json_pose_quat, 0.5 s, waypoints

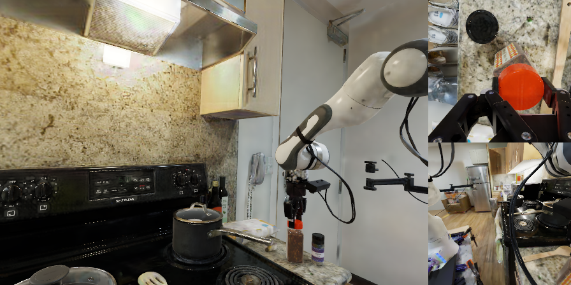R 441 -394 140, -2 0 -100, 33 95 0, 56. Camera 342 505 439, 46 -89 1, -89 -46 4
{"arm": {"position": [0.441, -0.394, 0.140], "rotation": [0.009, -0.166, -0.986, 0.000], "gripper": 0.056}}

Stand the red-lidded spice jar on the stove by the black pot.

{"arm": {"position": [0.494, -0.270, 0.299], "rotation": [-0.002, -0.171, -0.985, 0.001], "gripper": 0.017}}
